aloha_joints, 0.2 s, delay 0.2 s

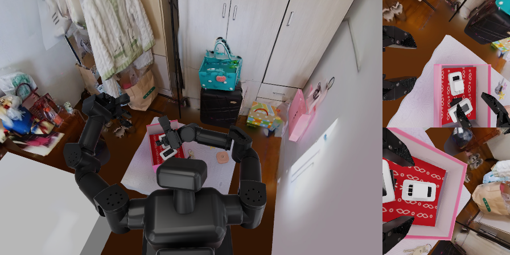R joints -75 -14 86 -86 -116 33 -60, 506 110 96, 50 24 -83, 43 -90 0, 68. L joints -71 45 -57 -61 3 22 -86, 587 316 170, 8 -42 -90, -98 -19 0, 25. Camera -184 -10 1304, 53 -2 -84, -3 -100 1
[-1.246, 0.779, -1.002, -1.072, 0.051, 0.385, -1.492, 0.31, -1.301, -0.238, 1.497, -1.496, -2.030, 0.575, -1.044, 0.82]

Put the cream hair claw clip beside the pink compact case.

[-1.246, 0.779, -1.002, -1.072, 0.051, 0.385, -1.492, 0.32, -1.400, -0.427, 1.438, -1.684, -2.145, 0.876, -0.962, 0.82]
